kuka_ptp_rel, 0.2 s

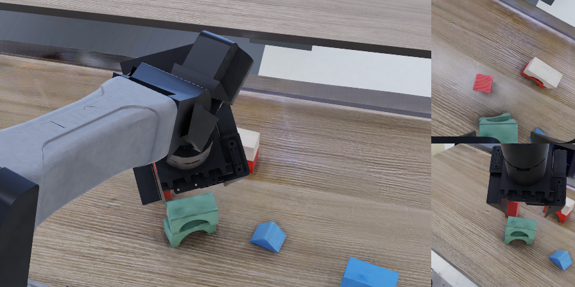R joints -19 67 42 -38 -19 -43, 241 -57 93, 51 16 -84, 45 -89 10, 74. Camera -249 -186 764, 64 13 -76, 20 -98 0

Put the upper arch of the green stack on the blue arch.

PTP_REL {A1 0.09, A2 0.00, A3 0.04, A4 0.01, A5 0.10, A6 0.11}
GRIP(74.0)
